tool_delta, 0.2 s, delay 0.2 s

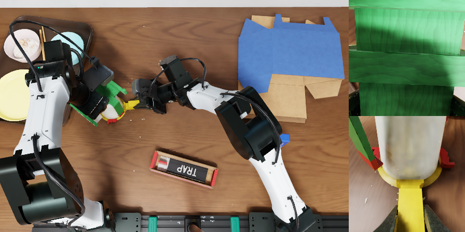R -126 889 354, -87 48 -10, -11 2 99, 20. L -232 778 318, 14 97 19, 79 0 -61, 70. Camera 908, -1 94 33, 100 1 0

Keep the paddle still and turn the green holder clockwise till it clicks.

R500500500500500500480 L495503523497498499486
